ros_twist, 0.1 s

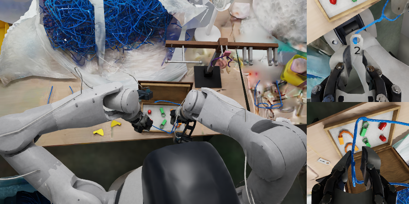R 336 -39 119, 3 27 -96, 19 94 27, 17. L 286 84 169, -14 -33 -93, -25 -90 36, 20. Camera 45 54 1144, 34 0 -94, 2 -100 0

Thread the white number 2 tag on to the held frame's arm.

right_twist: {linear: {x: 0.000, y: 0.000, z: 0.000}, angular: {x: 0.00, y: 0.00, z: 0.00}}
right_gripper: {position: 0.000}
left_twist: {linear: {x: -0.003, y: -0.015, z: -0.027}, angular: {x: -0.41, y: 0.36, z: 0.34}}
left_gripper: {position: 0.000}
